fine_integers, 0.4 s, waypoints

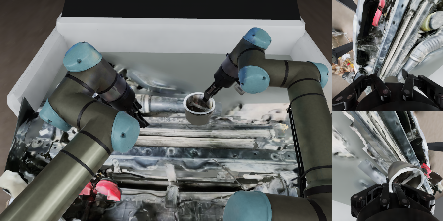R 710 -147 312, 10 36 -93, -77 62 15, 10. L 557 88 373, 22 -36 -91, 93 37 8, 73. Camera 79 -9 953, 66 2 -75, 4 -100 0
70979,-14655,31201,-12008,25991,4168,974,55697,8799,37314,15534,22493,-2409,7286

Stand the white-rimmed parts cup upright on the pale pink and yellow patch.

75218,-24633,31135,-8604,27005,3645,3,59716,17896,36573,9192,26032,-2071,8760
